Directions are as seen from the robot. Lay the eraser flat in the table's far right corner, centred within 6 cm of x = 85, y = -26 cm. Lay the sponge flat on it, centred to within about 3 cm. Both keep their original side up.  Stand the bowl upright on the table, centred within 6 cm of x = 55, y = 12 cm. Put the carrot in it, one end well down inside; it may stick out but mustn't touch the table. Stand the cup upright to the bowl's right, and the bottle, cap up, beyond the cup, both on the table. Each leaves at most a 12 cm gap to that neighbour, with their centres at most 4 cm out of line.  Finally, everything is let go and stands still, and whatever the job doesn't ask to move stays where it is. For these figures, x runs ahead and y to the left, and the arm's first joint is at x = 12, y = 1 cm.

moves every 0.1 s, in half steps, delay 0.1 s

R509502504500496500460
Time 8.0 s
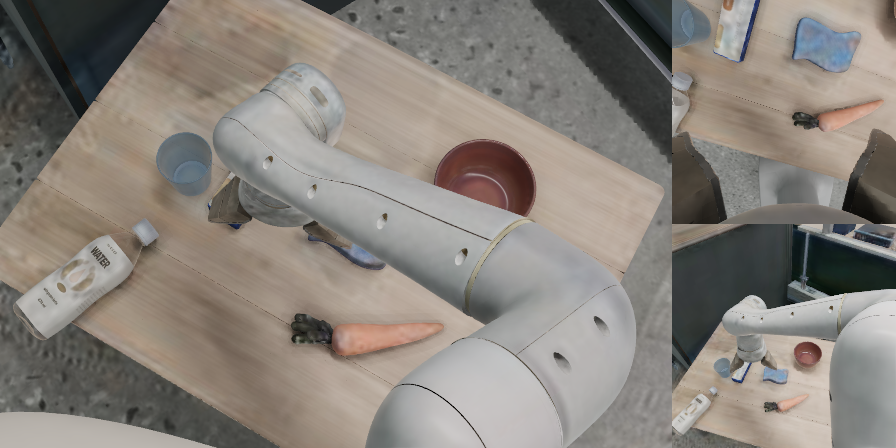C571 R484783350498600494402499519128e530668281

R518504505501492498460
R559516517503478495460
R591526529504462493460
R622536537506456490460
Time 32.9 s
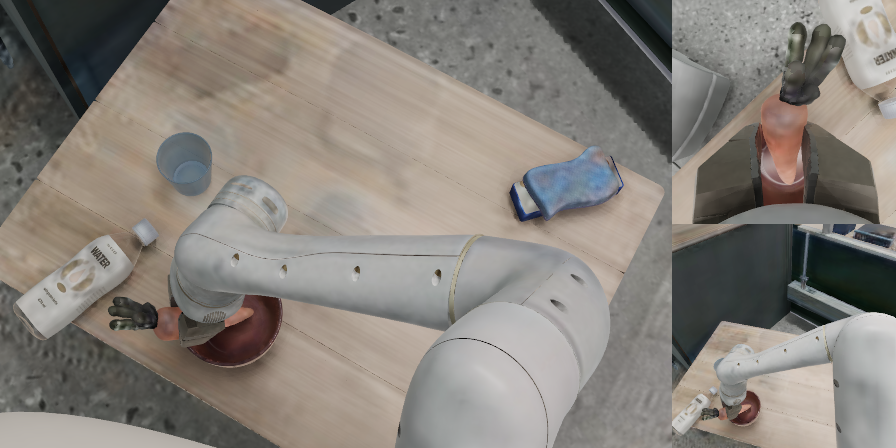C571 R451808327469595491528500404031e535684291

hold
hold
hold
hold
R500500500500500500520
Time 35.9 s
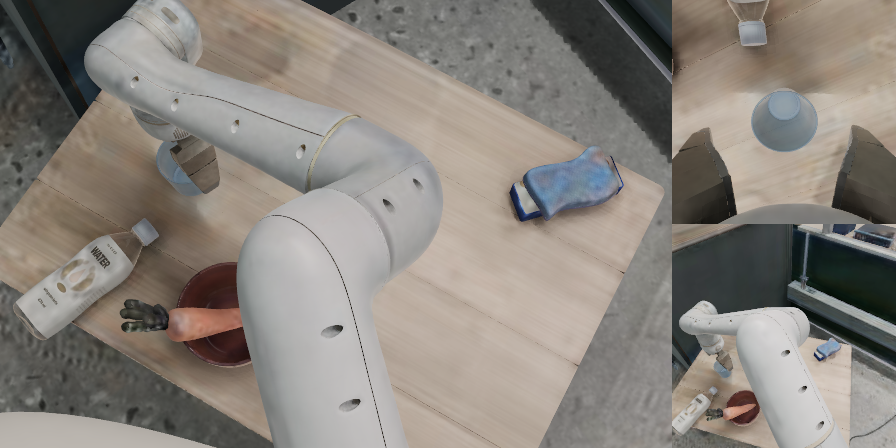C571 R448808387499600501559501419104e502699320

R501554498
R501544498
R501526498500500500460
R501514498500500500460
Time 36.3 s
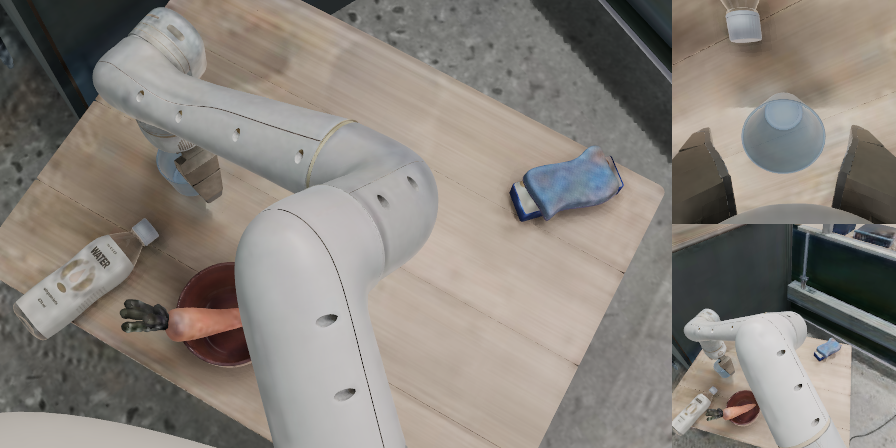C571 R449817387500600501559501419090e501703322

R500506500500500500460
R500504500500500500460
R500502500500500500460
R500502500500500500460
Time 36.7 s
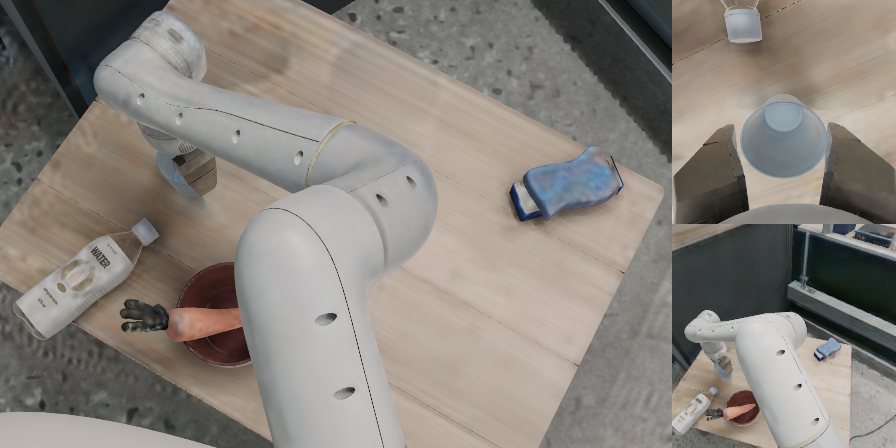C571 R448817387500600501559501419071e501703322

R503484497
R505466495
R524430475
R542406455
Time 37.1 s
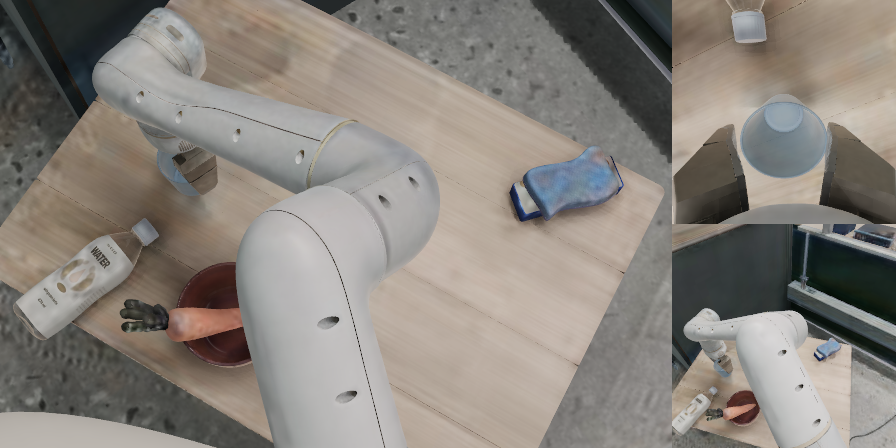C571 R450811384500600500560500420071e505698318

R569410435
R583428417
R593442410
R593448410
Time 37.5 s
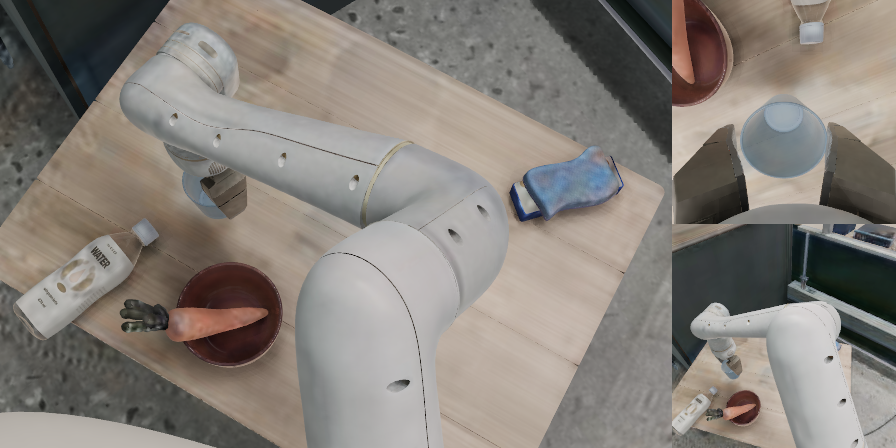C571 R465798367500600500560500420071e519685304

R595460407
R595468407
R594480405
R594490405
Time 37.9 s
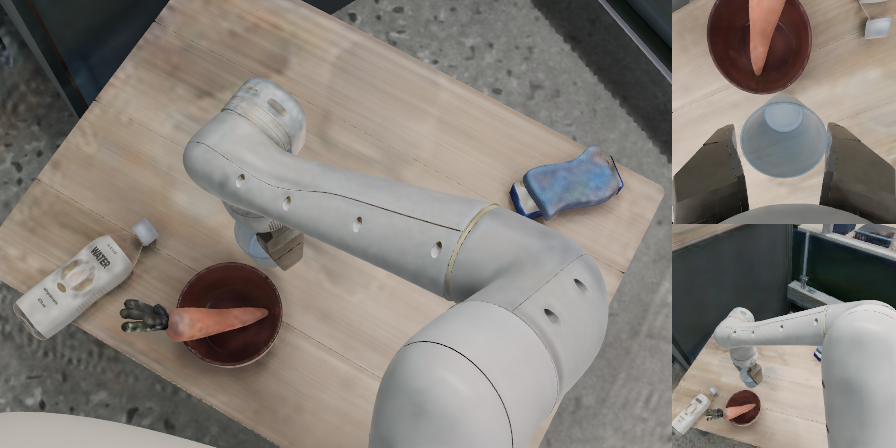C571 R483793348500600500560500420071e533676285

R594528405
R594560405
R582584415
R568594429
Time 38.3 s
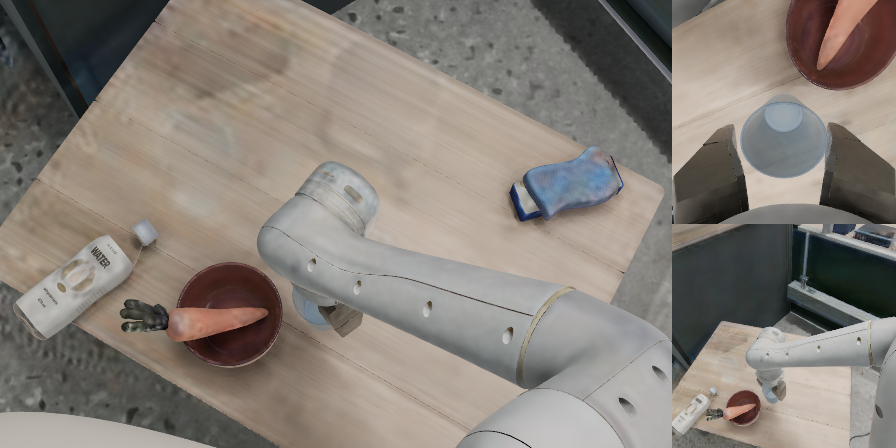C571 R501804329500600502560501420071e543674272

R539578454
R522558473
R506532492
R502516493
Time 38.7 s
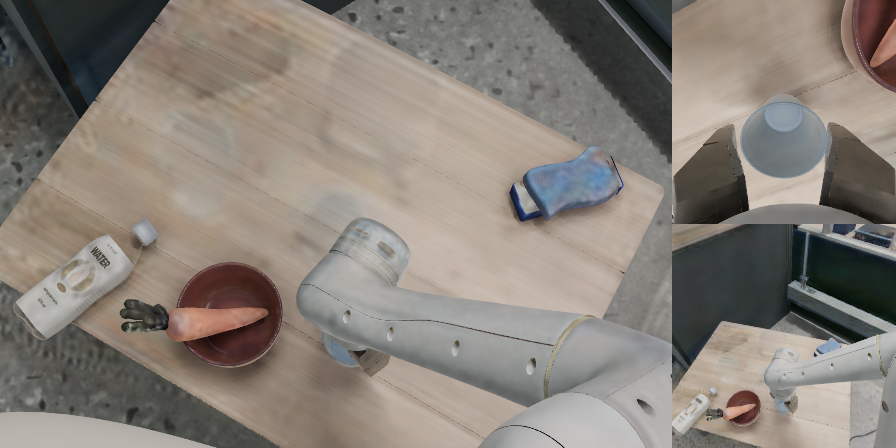C571 R506816323500600501560501420071e547677272

R502504499
hold
hold
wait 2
R500498500500502500528
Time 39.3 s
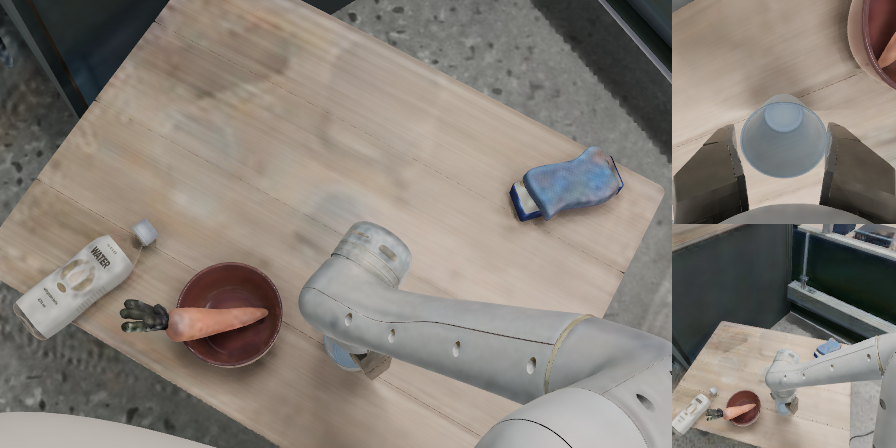C571 R506817323500600501559501420071e547678272

R500498500500502500528
R500484500500500500523
R500468500
R487440514
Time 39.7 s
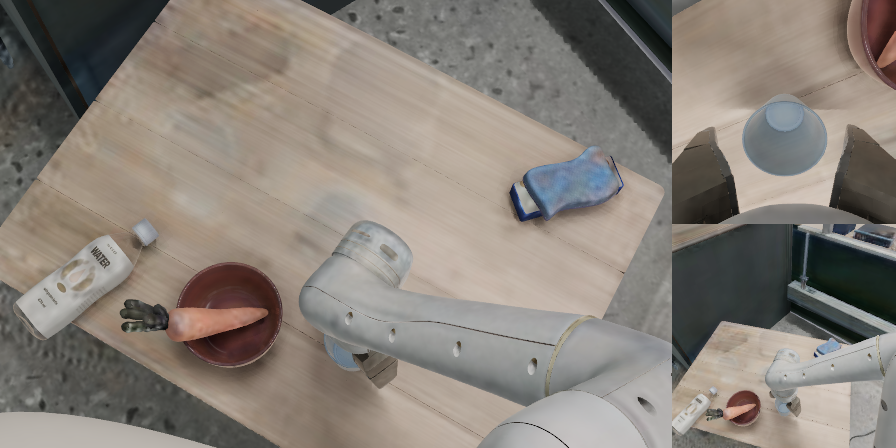C571 R507814323500600500559500419098e547676271

R474420526499500502500
R441440556499498504488
R416470577499498504488
R393492579495496505493
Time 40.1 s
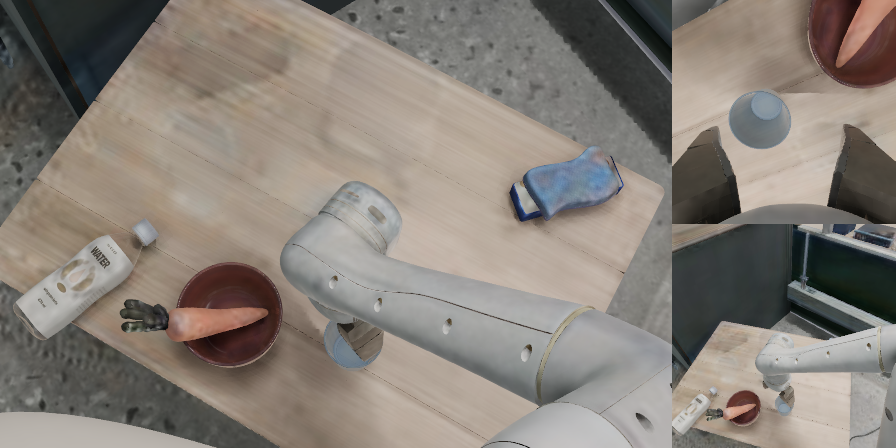C571 R497803333497600499559501419087e542675274

R387500579493496506500
R380504569493494506500
R375504560493494506500
R371502544494496508500
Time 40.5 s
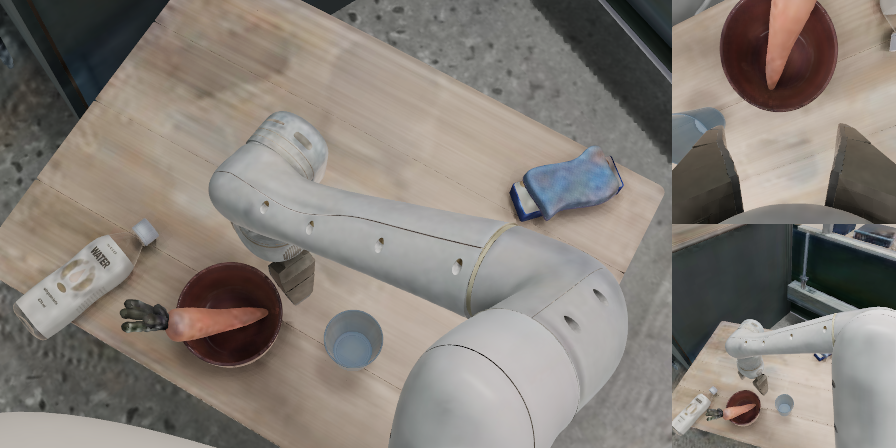C571 R474802348493600495561501421086e532681292

R370502532494496508500
R367502516493494506500
R363502507493494506500
R357516492493496506500
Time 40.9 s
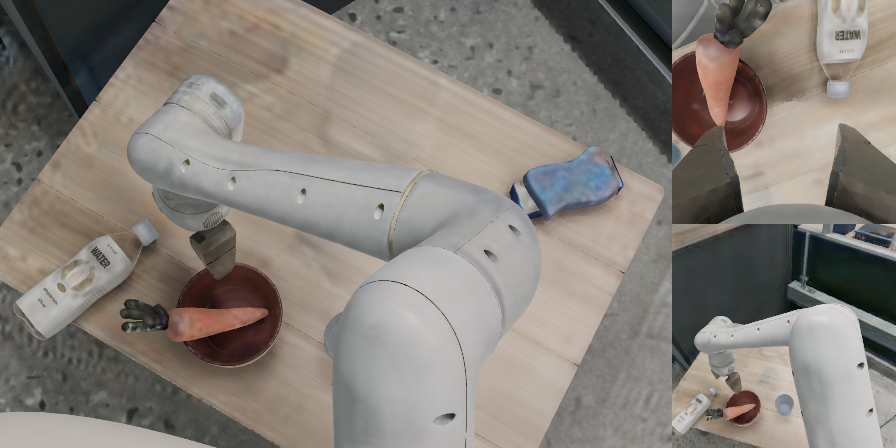C571 R448802354488599492563501422086e518687305

R354530483493496506500
R369548478495494505500
R386556478495494505500
R426538481497496503500
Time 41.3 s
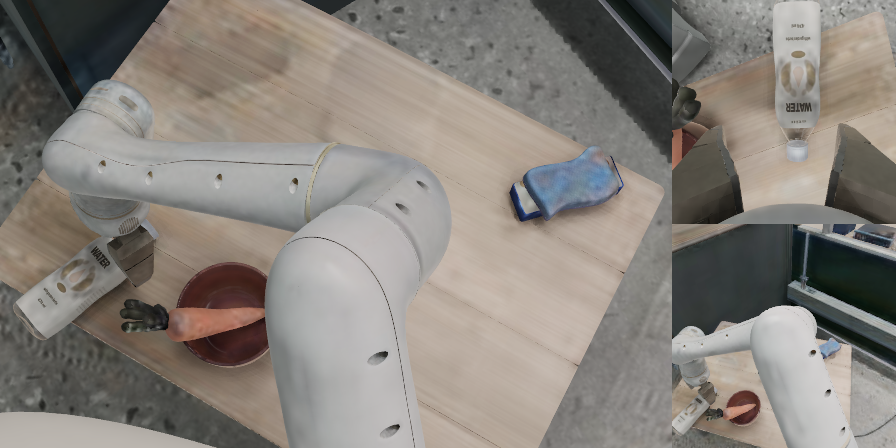C571 R423810351484598488564501423086e505693315

R459514487
R484500496
R491500498
R495500497
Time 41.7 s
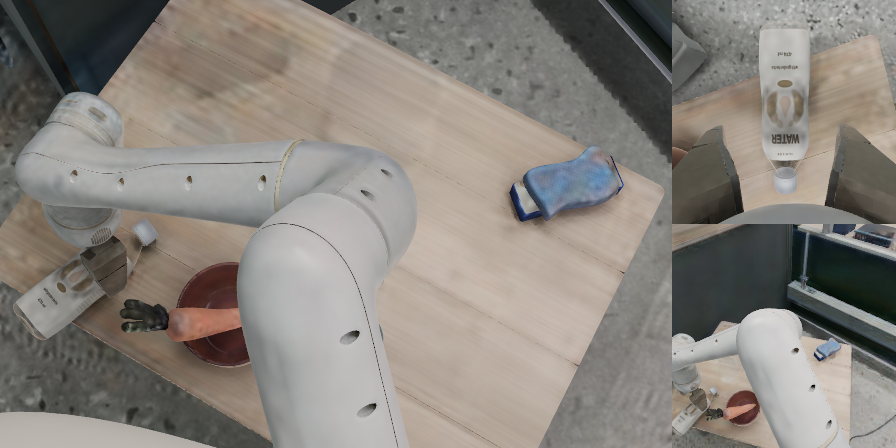C571 R418812350484598488564501424086e500696318

R495500497
R495500497
R496500499
hold
hold
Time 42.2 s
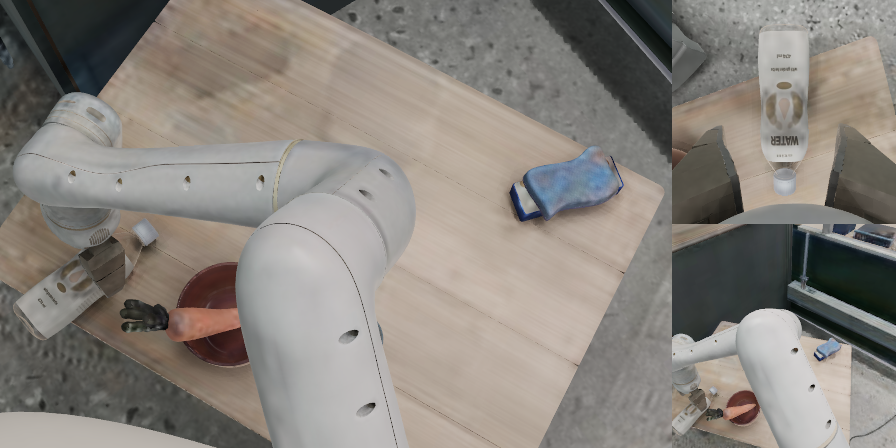C571 R418812349484598487565501424086e500696318

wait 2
R499508498
R497514497
R496534493
R493552491
R495552491
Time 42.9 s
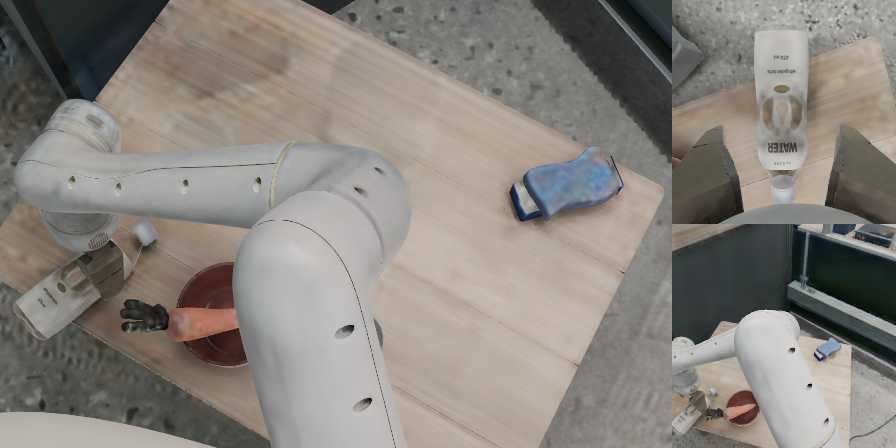C571 R416817349483598488565502424086e498698319

R498542492
R499524496498500499460
R501514498498500499460
R502506499500500500460
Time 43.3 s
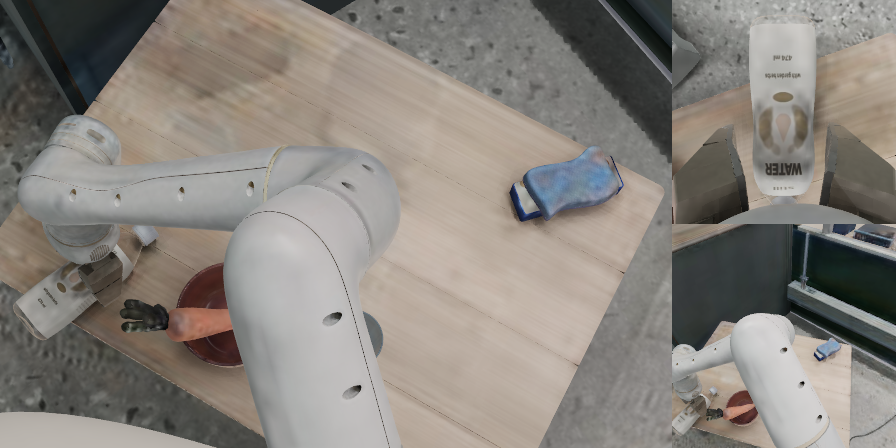C571 R415823348484598487565501424052e497702321

R504502499500500500460
R504502499500500500460
R504502499500500500460
R504492501500500500460
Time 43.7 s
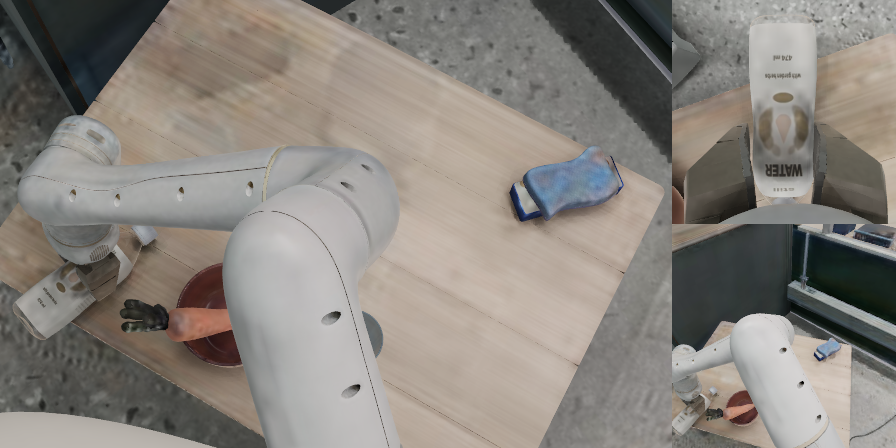C571 R415823348483598487565501424050e497701321

R504482501
R509440504502498499490
R512404507506496500490
R534372526519486503490
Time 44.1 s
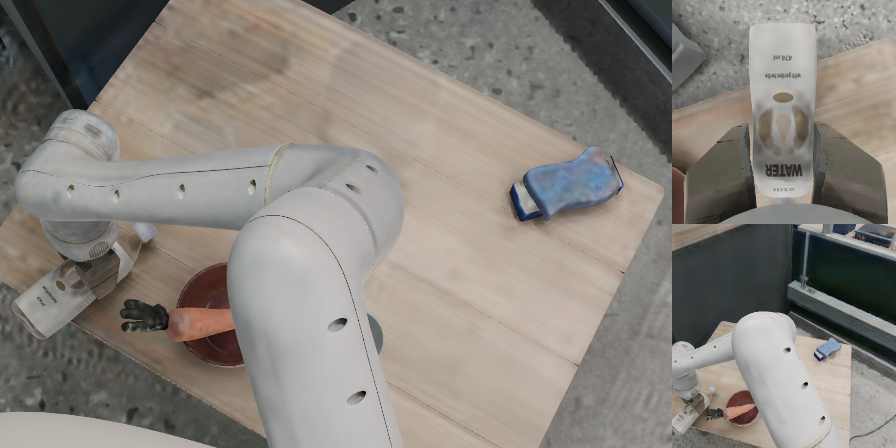C571 R417813348484598488566502425050e500695317

R556358536530476504490
R578366549539472506490
R589382550545468504490
R596418548547468504490
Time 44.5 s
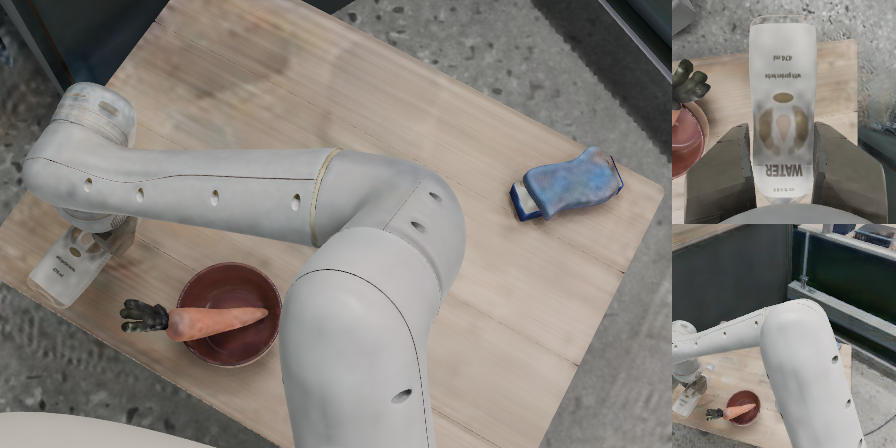C571 R430789356481598510581521446050e513681302

R593444545545468506490
R599466537543468505490
R601472534543468505490
R601478526543468505490
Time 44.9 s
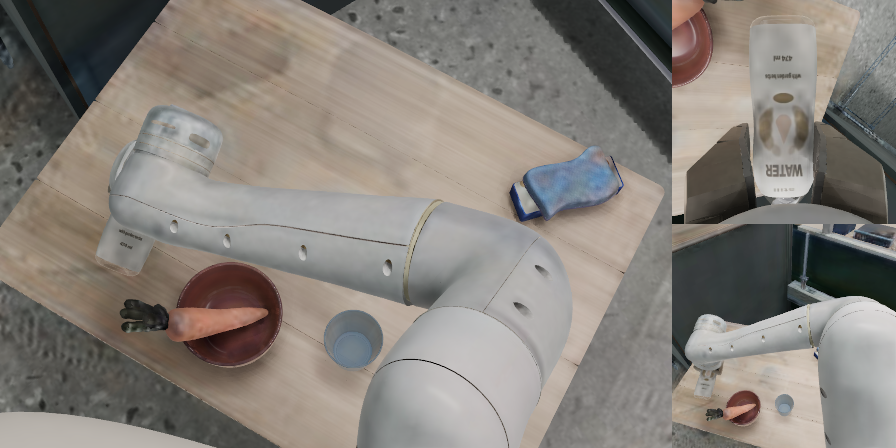C571 R447781365470589535590538480050e530674285

R603482521543470505490
R605488512543470505490
R606492508543470505490
R606498500543470505490
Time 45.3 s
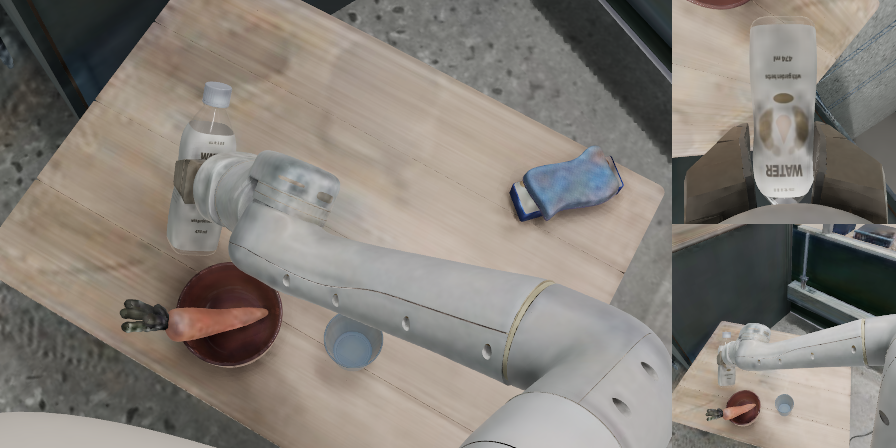C571 R465777368454572552589542519050e542672270

R609504495540470503490
R611512488540470503490
R606510487541470505490
R596510480544464500490
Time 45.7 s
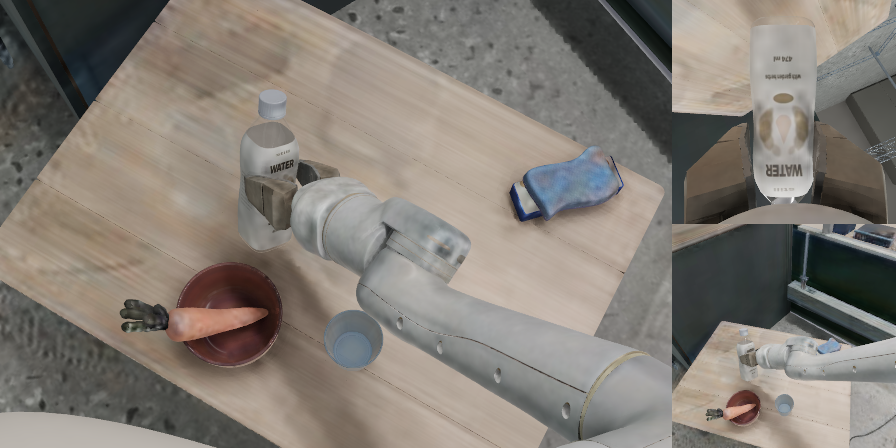C571 R485777366437551559577534553050e549672263

R595518478542466501490
R603546474540470503490
R608570470538470504490
R597602469533474505490
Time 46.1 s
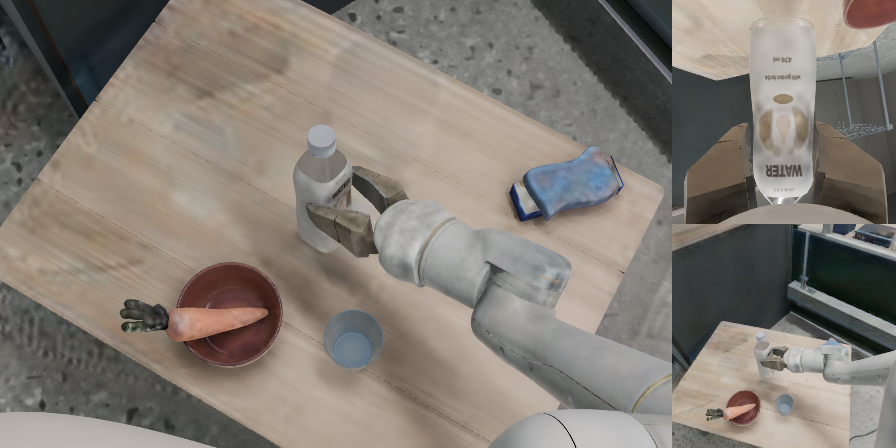C571 R502782361420530552557512581049e555682269

R586620472528478505490
R555604481516488504490
R533580491505496503490
R513542496
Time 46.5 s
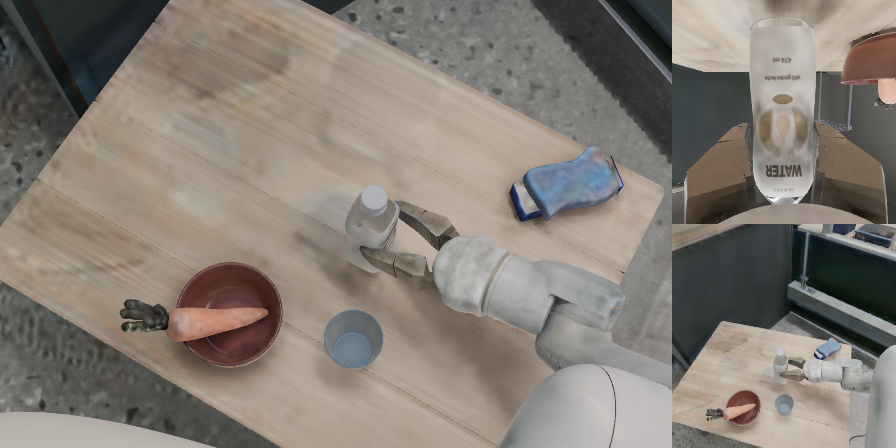C571 R513801357414521546547501588049e564701276

R508522498
R504506501
R504500501
hold
